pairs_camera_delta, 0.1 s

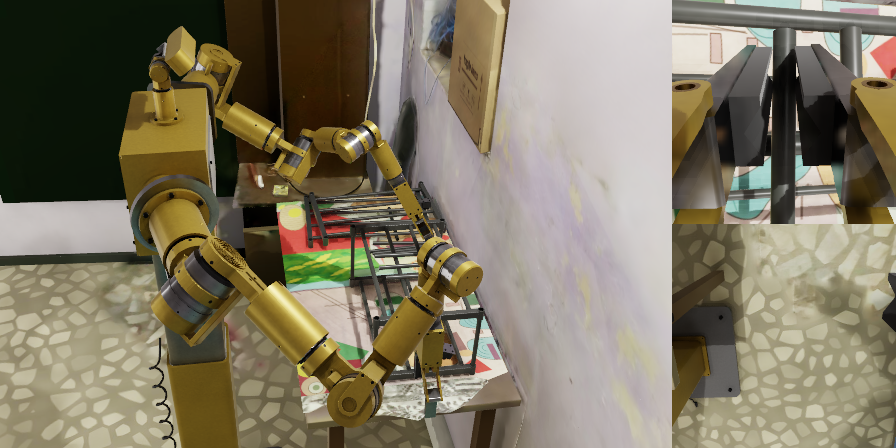R 181 357 1528, 2 81 58, 11 58 -81, 91. L 265 66 2004, 48 79 38, 12 37 -92, 11. Camera 1426, 0 -83 -56

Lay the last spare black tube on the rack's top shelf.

R: position x=+0 y=+0 z=+0 | L: position x=+0 y=+0 z=+0 grip=-11
